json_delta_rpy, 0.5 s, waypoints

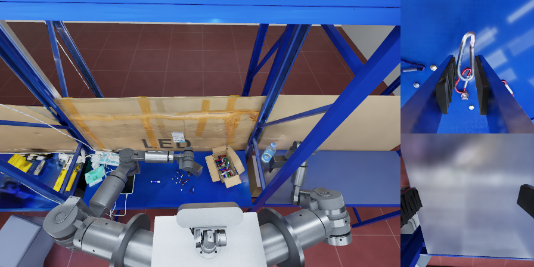R 408 -523 75, -2 1 -100, 2 -100 -1, 96. L 416 63 55, -1 0 -100, -61 -79 0, 17. Camera -128 36 1299, 57 -4 -82, -4 -100 1

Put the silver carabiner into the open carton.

{"left": {"position": {"x": 32.2, "y": -173.0, "z": 41.9}, "rotation": {"roll": -19.5, "pitch": -19.4, "yaw": -13.9}, "grip": 0.14}}
